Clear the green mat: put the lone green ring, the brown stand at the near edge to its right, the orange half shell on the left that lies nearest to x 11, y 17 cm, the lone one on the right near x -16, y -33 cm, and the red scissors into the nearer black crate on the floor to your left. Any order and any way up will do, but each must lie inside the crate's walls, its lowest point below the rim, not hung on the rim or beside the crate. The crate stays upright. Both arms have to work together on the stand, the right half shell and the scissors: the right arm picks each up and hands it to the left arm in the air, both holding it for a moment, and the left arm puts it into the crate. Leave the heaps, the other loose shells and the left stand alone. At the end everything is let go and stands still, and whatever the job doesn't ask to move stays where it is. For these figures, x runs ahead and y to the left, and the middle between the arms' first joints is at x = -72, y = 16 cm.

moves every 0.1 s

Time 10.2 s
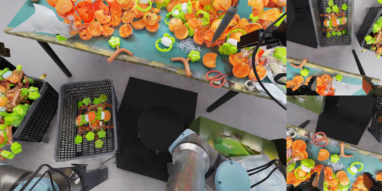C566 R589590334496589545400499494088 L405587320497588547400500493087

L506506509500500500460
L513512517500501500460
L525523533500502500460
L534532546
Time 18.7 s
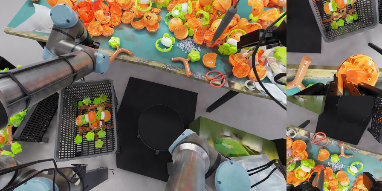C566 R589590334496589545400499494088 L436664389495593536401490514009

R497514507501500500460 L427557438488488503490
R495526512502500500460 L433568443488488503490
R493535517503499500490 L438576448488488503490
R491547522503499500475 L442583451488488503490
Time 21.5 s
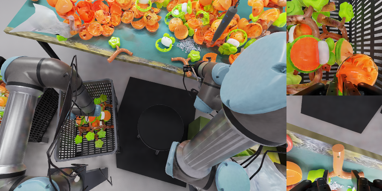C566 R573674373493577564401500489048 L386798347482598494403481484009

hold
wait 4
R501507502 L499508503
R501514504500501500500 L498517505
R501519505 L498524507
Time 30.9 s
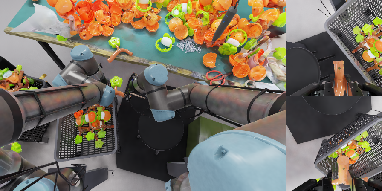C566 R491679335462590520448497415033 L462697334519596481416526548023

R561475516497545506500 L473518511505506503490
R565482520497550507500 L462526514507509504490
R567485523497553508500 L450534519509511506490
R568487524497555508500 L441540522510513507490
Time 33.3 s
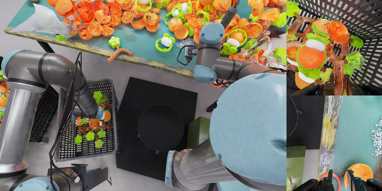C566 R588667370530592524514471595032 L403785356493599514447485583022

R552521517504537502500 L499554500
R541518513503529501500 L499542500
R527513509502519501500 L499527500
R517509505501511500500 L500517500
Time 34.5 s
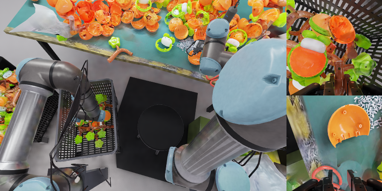C566 R602673375536592515546468583032 L402799356493599514447485583022

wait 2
R490500502
R480500505
R463500509
R449500513500499500500
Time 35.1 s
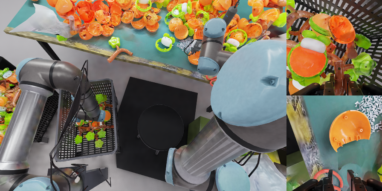C566 R600673376536592515546468583032 L402799356493599514447484583022

R442500515
R440500515
R448500513
R457500511500499500500
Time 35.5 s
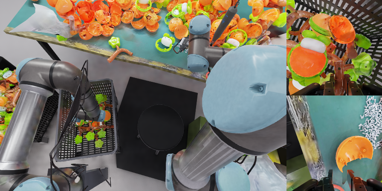C566 R586673379536592515546468583032 L402799356493599514447484583022

R471500507
R482500505
R490500502
R495500501
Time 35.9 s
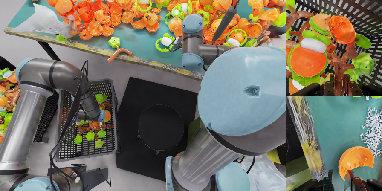C566 R580673381535592516545468583032 L402799356493599514447485583022

R497500501
R498500500
hold
hold
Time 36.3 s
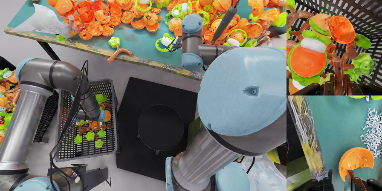C566 R579673381535592516545468584032 L402799356493599514447485583022

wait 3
R499507503 L499509504
R498514506 L498517507
R498520508 L497525509
R498523509 L496531508499499500490
R501524508 L496531507
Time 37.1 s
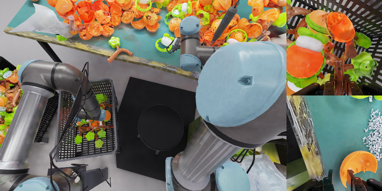C566 R579677382535592516545469584032 L402804359493599514447484583022

R503524507 L497530505
R505521506 L498526502
R506519505 L498523501
R505515503500500500468 L499517499500500500519
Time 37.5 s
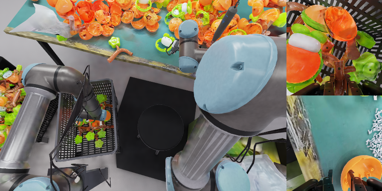C566 R579682384536592516545468584032 L402810360493599514446485583022

R504511502500500500468 L499513499500500500519
R503507501500500500468 L499508498500500500519
R502504500 L499505499500500500519
R502502500500500500483 L499503499500500500514
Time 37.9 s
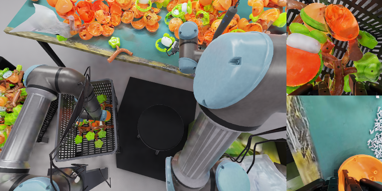C566 R580683384536592516545468584011 L402812360493599514446485583041

R501502500500500500488 L499502499
R501500498500500500489 L499502499
R501500498500500500489
R501499498
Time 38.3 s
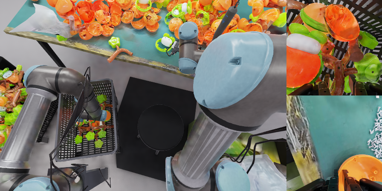C566 R580684384536592516545468583011 L401813360493599514446485583041

R501500498
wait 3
R498489496 L501488498
R495479494 L502476497
R492465491 L503458495500499499500
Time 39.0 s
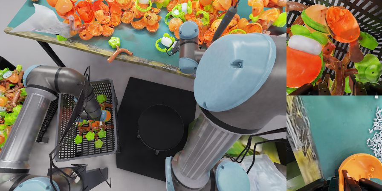C566 R579682384536592516545468584009 L401811359493599513446485583041

R490455489500500501491 L504444495
R487441489500498500492 L504427494499496498500
R484430488501496500492 L504414492499494498500
R470440484501482501492 L503403491498493497500
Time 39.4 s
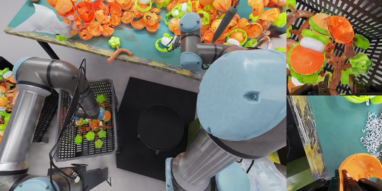C566 R576669381535592516544468584008 L402795358494599513444486582041

R457453480502470501492 L503396490498492497500
R446471476502459501492 L503392489498491497500
R439484474503452501492 L503390489498490497500
R435491473503448501492 L505390487497488496500
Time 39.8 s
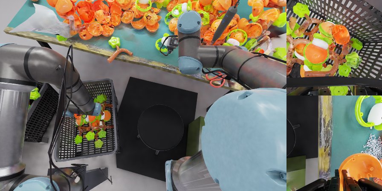C566 R565661376528592527517468593008 L403770356496599511438489578041

R433495472503446501492 L507390486497486495500
R432498472503445500492 L511391483496481494490
R431500471503444500492 L515391481495477493490
R428505470504444501492 L521393478493472491490
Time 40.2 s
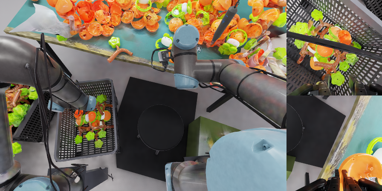C566 R549660369512592538475466591008 L405744352499600507427494568037

R425509468504444501492 L526394476492468489490
R420518466504445501492 L532396473491463487500
R416526464503445501492 L537398470490458486500
R414536462503448501492 L542401468489454485500
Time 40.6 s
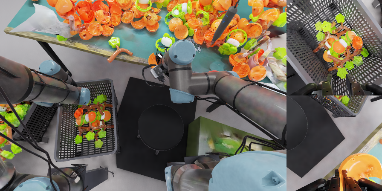C566 R530664361492591541438463569008 L412719347508600502410507543031

R413545461503450501492 L547404467488452484500
R413553461503454501492 L557411469488451483500
R414559461503457501492 L565416472488451483500
R417562462502460501492 L577429477489454484500
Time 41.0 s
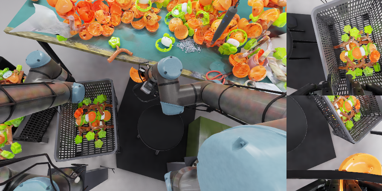C566 R509676351476590537417461539008 L425697340522597499403522503031

R419563462502462500492 L586440483489457485500
R427558466502467500492 L585456489491464488500
R434553469501470500492 L582469493492470490500
R447542476501476501493 L567481497495479493500
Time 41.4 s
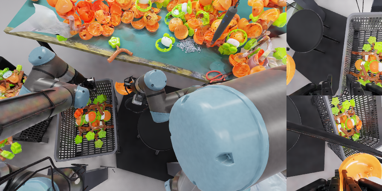C566 R493689344467589531409461516008 L443686337532595500409531473031

R459533481501482501493 L554488499496485494500
R473522488501488501493 L536493499498491496500
R483513493501493500493 L523496500499495498500
R491507496501496500493 L512498499499497499500
